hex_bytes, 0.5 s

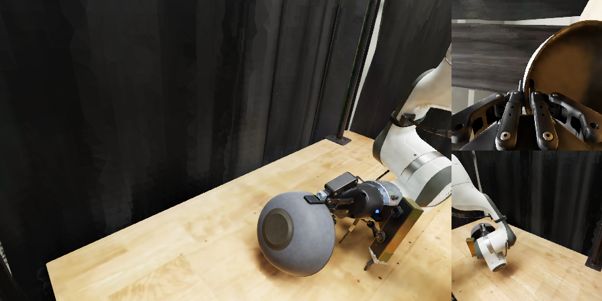R 179 331 419, -92 -21 -34, -20 98 -6, 10. Camera 484, 2 47 88, 100 -5 0

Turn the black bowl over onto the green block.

80B82872F7427D1821CF0
